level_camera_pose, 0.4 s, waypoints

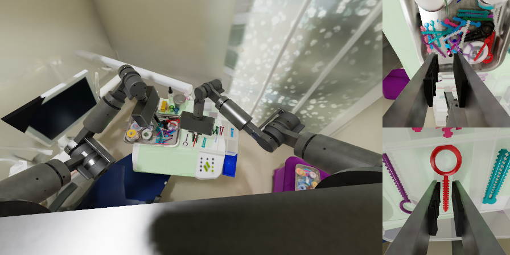R 14 800 421, -7 97 -22, 96 0 -28, 12. L -176 679 453, 17 99 -3, 20 0 98, 15. Base. Head -5 58. Camera 819, -1 85 53, 100 1 0
R504700355493597478596500472012 L456670363517599497520500598015 B500500500 E500500

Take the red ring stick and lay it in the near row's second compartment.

R504696355494597478596500472012 L456670363517599497519500598014 E501499
